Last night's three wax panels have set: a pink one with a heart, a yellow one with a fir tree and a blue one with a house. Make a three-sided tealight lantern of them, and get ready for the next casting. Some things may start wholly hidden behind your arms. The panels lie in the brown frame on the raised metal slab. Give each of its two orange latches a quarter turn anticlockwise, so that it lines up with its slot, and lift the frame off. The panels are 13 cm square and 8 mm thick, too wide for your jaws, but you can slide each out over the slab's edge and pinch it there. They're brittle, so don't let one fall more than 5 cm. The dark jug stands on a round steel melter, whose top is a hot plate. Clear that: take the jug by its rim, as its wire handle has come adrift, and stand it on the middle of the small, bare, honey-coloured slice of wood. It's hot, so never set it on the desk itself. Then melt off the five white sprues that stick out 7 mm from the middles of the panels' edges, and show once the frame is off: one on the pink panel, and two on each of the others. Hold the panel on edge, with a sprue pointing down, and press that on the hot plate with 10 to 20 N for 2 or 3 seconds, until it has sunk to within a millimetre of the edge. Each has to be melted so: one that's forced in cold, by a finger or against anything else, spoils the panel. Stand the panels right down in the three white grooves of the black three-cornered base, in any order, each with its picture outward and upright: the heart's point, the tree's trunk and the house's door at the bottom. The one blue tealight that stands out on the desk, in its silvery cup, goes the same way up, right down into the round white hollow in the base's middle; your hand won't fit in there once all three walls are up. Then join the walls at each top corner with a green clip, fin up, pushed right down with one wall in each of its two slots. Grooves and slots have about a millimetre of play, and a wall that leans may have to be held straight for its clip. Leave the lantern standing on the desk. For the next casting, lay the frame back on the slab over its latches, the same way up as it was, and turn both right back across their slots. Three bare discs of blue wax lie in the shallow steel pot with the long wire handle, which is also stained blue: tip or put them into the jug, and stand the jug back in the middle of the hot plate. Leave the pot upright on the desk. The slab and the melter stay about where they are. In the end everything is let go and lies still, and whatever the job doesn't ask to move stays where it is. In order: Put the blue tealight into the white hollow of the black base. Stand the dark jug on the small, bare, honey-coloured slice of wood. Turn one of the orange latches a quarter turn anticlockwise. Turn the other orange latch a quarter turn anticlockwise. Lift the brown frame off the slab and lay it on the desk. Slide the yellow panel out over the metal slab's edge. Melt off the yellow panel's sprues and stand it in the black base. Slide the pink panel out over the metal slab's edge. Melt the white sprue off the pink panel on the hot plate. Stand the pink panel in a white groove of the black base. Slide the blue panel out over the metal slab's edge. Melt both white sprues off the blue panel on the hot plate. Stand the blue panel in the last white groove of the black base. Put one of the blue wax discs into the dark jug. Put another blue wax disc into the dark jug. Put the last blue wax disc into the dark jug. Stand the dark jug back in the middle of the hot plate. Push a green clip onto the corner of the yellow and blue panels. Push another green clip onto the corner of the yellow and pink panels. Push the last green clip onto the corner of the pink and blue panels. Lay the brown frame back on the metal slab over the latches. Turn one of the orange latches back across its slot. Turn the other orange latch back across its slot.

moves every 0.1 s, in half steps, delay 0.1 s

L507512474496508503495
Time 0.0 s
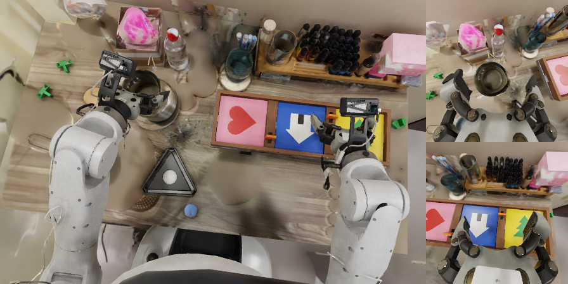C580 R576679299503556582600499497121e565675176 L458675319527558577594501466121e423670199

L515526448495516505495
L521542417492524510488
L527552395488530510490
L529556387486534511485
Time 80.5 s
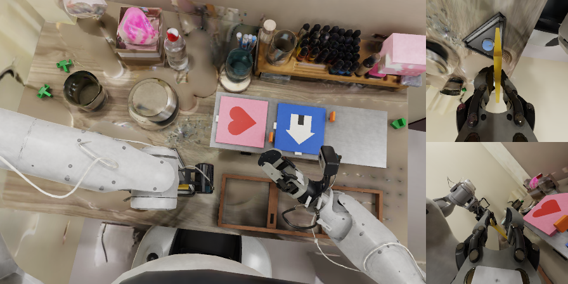C580 R528671270422464551513571569034e611648183 L468693253488599499498498400008e406595270

L499532494e522504510
L496508501
hold
hold
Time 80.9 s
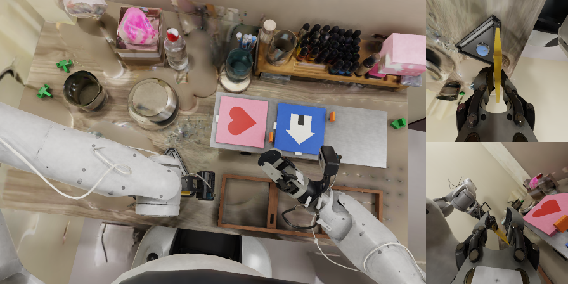C580 R528671270422464551513571569034e611648183 L468699251488599498497498400008e410596271

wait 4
L498506498502502500492
L497512496
L499508494
L499504496
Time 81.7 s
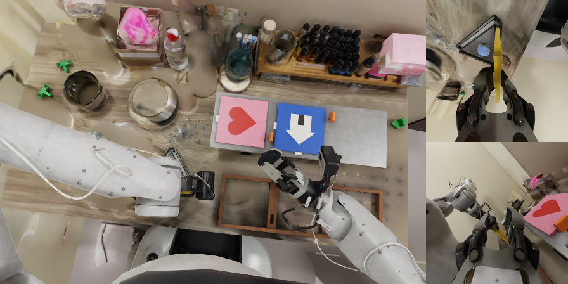C580 R528671270422464551513571569034e611648183 L468700251488599499496499400008e410597272

L500508498
L500516498
L504514499
L508508499
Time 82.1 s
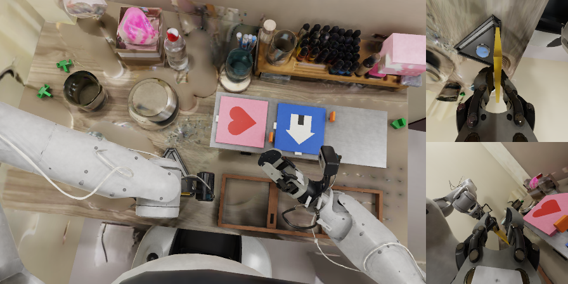C580 R528671270422464551513571569034e611648183 L468701251488599499496499400008e411597272

L510504498
L510502498
L504502499502500498492
L500504498
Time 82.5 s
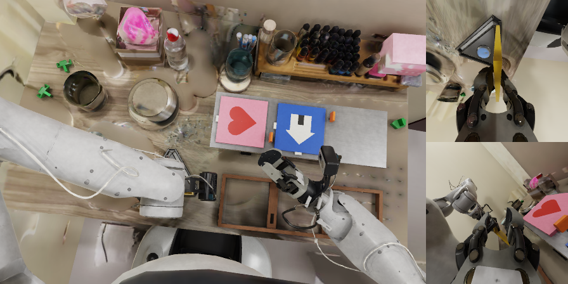C580 R528671270422464551513571569034e611648183 L469702251488599500496499400008e412598272

L495506497499500496492
L495504497499500494492
L495504497499500494492
L495506497499500494492
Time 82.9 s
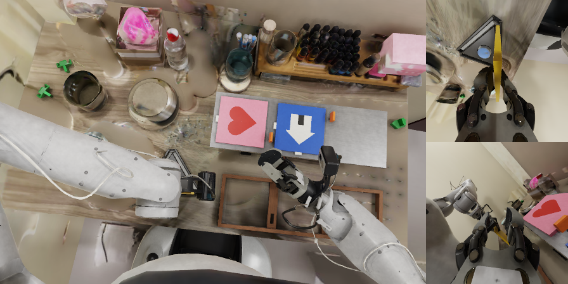C580 R528671270422464551513571569034e611648183 L469702251491600500496500400008e410598272

L493508497
L491510498499500496492
L489512498499500496492
L485514497499500496492
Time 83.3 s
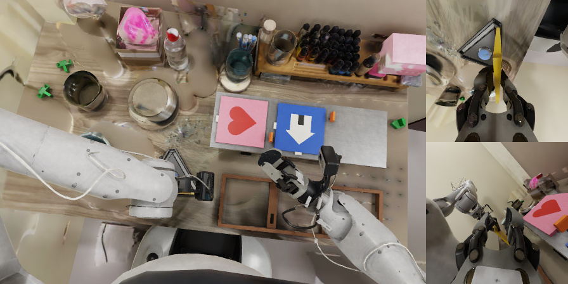C580 R528671270422464551513571569034e611648183 L469702252496600500496500400008e407598270

L500500500
L500500500
hold
hold
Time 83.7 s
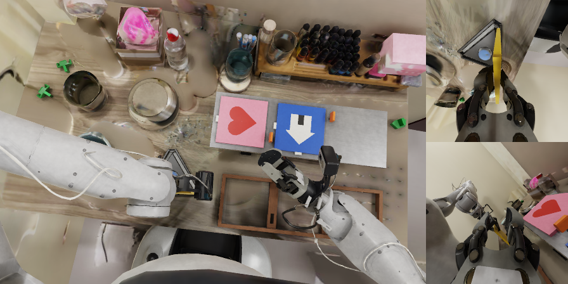C580 R528671270422464551513571569034e611648183 L469702252497600500496500400008e406598270

hold
L498494498501500504492
L496490499501500508492
L500488498501502508492
L499488496501502508492
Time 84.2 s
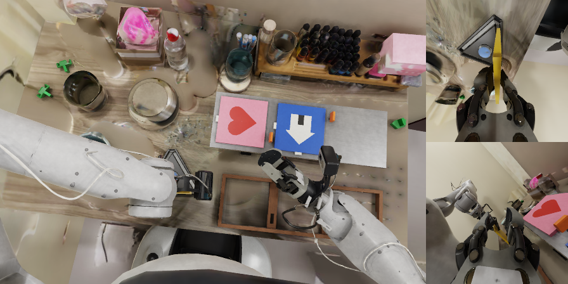C580 R528671270422464551513571569034e611648183 L468701252493600500496500400008e407597270

L497486496501500508492
L497486496499500506492
L501492496
L502498498
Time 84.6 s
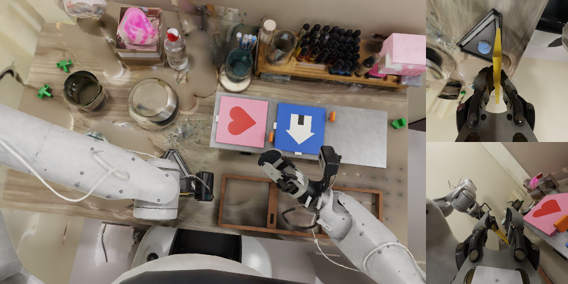C580 R528671270422464551513571569034e611648183 L467699251488599501496500400008e410596271

hold
hold
L502506500502500500492
L504512501506500499492
L504510499
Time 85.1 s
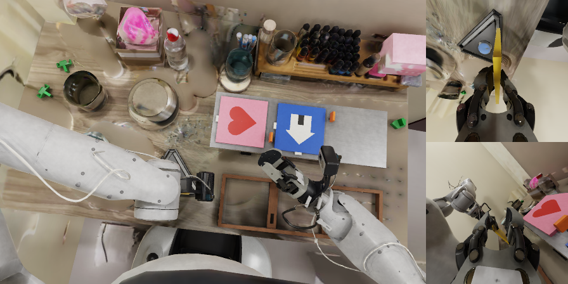C580 R528671270422464551513571569034e611648183 L468699252488599502496502400008e410596272

L502504498
L500508498
L500516498
L504514499
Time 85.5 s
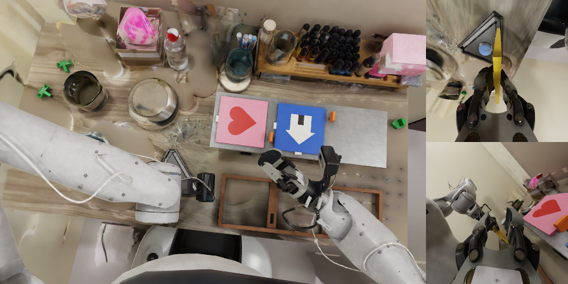C580 R528671270422464551513571569034e611648183 L468701252489599503496503400008e411597272

L508506500
L510500500
L510500500
L506502499500500498492
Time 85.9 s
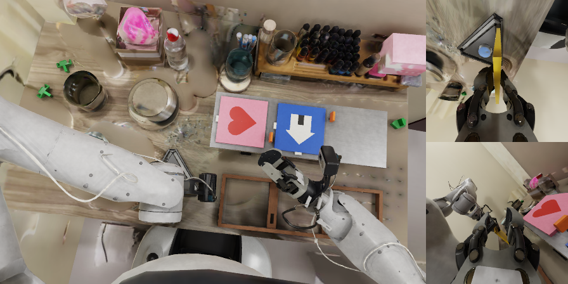C580 R528671270422464551513571569034e611648183 L469702252489599503496503400008e413598272

L500504498499500496492
L498504498499500494492
L496504499
L496504499499500496492
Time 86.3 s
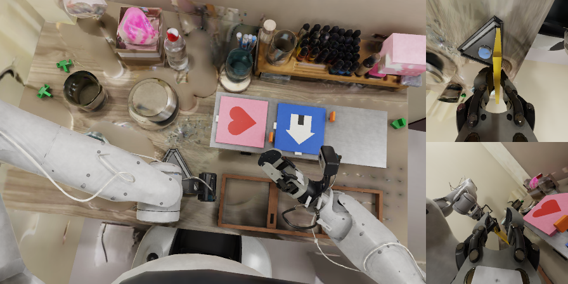C580 R528671270422464551513571569034e611648183 L469703252491600503496502400008e411598272

L496504499501500494492
L494506499
L494506499499500496492
L491508498499500494492
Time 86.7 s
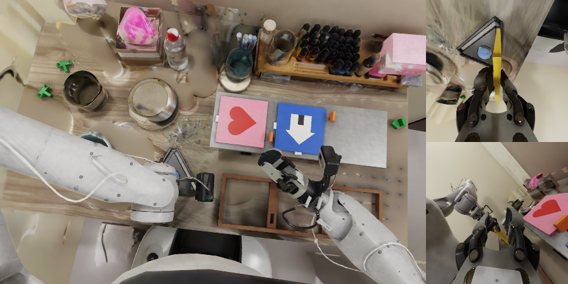C580 R528671270422464551513571569034e611648183 L469703252495600503496503400008e408599271

L489510498
L489514496
L489518496
L489514498
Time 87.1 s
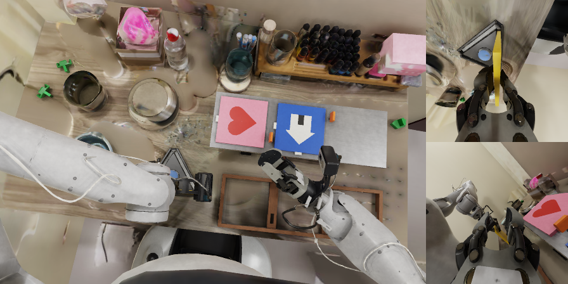C580 R528671270422464551513571569034e611648183 L469704252498600503496503400008e406599270

L494508499
L494508499
L494508499
L494508499
L494508499
L494508499
L494508499
L494508499
L494508499
L494508499
L494508499
L494508499
L496504499
L496500499500500500492
L498496498
L500492498
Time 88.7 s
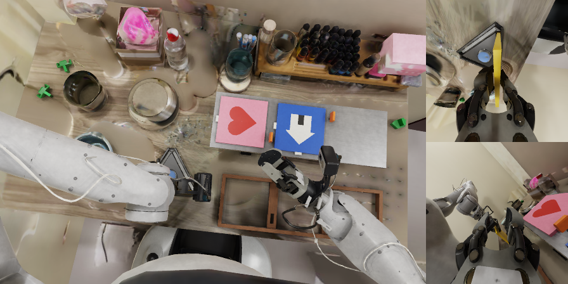C580 R528671270422464551513571569034e611648183 L468705252498600503496503400008e406599270

L502488498500500498492
L504488499
L506494499
L510498498
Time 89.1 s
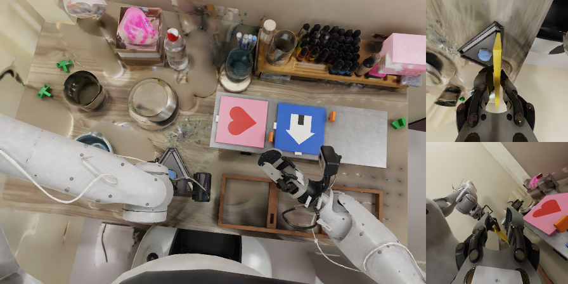C580 R528671270422464551513571569034e611648183 L468703252498600503496503400008e405598270

L510500498500500498492
L510500498
L506500499
hold
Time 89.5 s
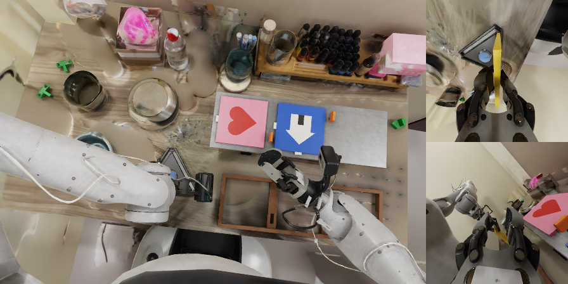C580 R528671270422464551513571569034e611648183 L470703252499600503496503400008e406598270

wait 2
L500502500499500496492
hold
L496502499501500496492
L495502497501500494492
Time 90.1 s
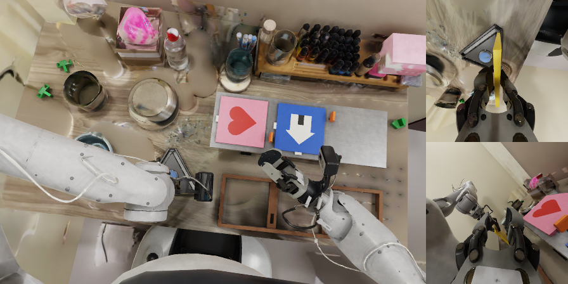C580 R528671270422464551513571569034e611648183 L470703252501600503496503400008e405598269

L495504497499500494492
L496502499499502494492
L496504499
L494506499501500496492
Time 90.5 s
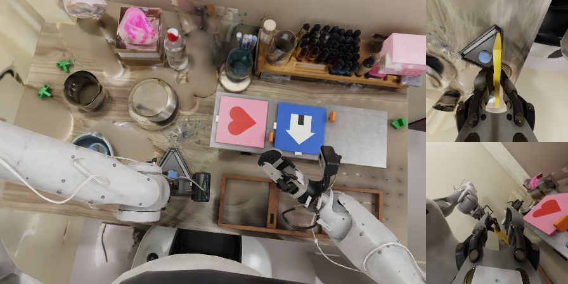C580 R528671270422464551513571569034e611648183 L469704252505600503496503400008e401598268

L494506499501500494492
L493506497
L495510497
L497512496
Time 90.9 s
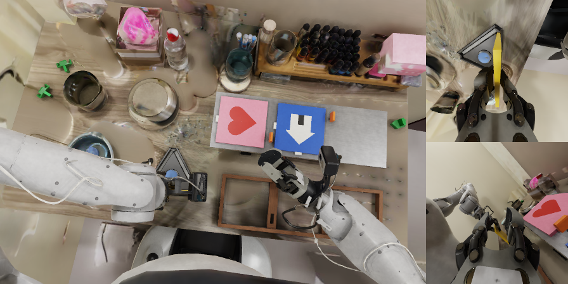C580 R528671270422464551513571569034e611648183 L469705252508600503496504400008e399599266

L498508498
hold
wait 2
L500502500500500500520
L500502500500500500520
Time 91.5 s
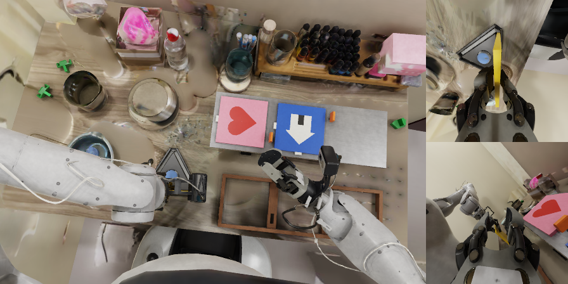C580 R528671270422464551513571569034e611648183 L468706252508600503496503400010e399599266

L500500500500500500516
hold
hold
hold
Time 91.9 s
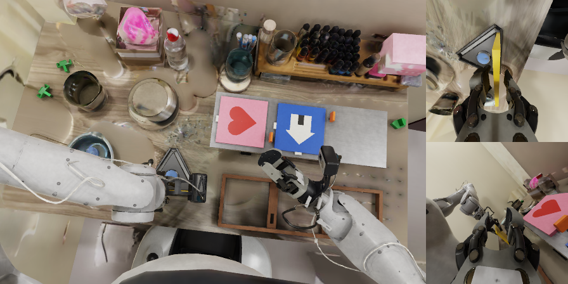C580 R528671270422464551513571569034e611648183 L468706251508600503496503400027e399599266

hold
L498470500
L494442499
L496424501
L496420501
L513442514499500496500e476484480
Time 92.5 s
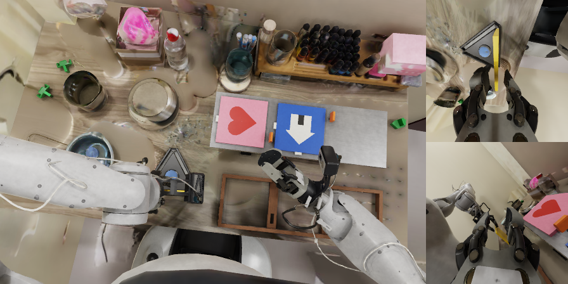C580 R528671270422464551513571569034e611648183 L467695251508600502496503400027e395594263

L530466527497500493500e493498493
L555486553490500490514
L577496575488500488514
L593500592487500486520
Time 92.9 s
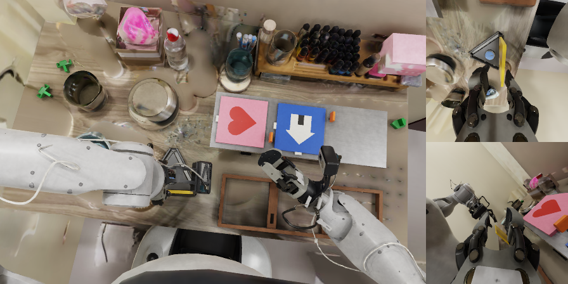C580 R528671270422464551513571569034e611648183 L475689258513599496495497400035e395593263

L597500592485500485512
L597500596485498485518e564538535
L597500594485500485512e569546532
L599502591483500485519
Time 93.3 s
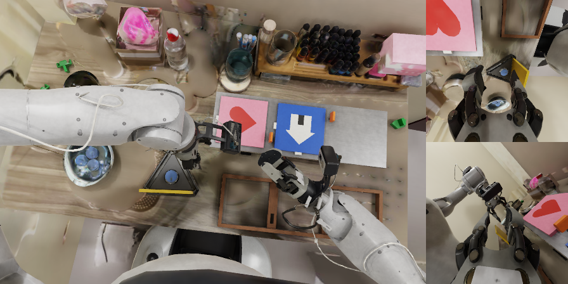C580 R528671270422464551513571569034e611648183 L494689276523596485493487401057e409597271

L601502593483498485513
L601500593483498485518
L599500593483498485512
L582502580488498488514e610552502
